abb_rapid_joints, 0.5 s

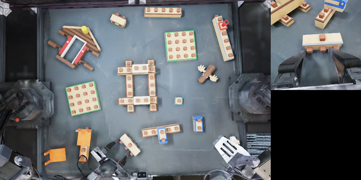R joints 44 -17 36 0 70 1, -178 -291 140, -1 0 -100, -71 -70 1, 57. L joints -51 33 19 68 67 -139, -189 81 20, 56 -66 -50, -76 -65 1, 56. Camera -8 15 856, 7 1 -100, -3 -100 -1
T_ROB_R: MoveAbsJ [44.3,-17.0,35.6,0.0,70.1,0.8], vmax, fine, tool0;
T_ROB_R: g_MoveTo 57.3;
T_ROB_L: MoveAbsJ [-50.9,32.5,19.4,68.5,67.2,-138.9], vmax, fine, tool0;
T_ROB_L: g_MoveTo 56.0;

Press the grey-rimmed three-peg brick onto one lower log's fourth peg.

T_ROB_R: g_MoveTo 58.2;
T_ROB_L: MoveAbsJ [-50.9,32.5,19.7,69.1,66.8,-139.2], vmax, fine, tool0;
T_ROB_L: g_MoveTo 0.0;
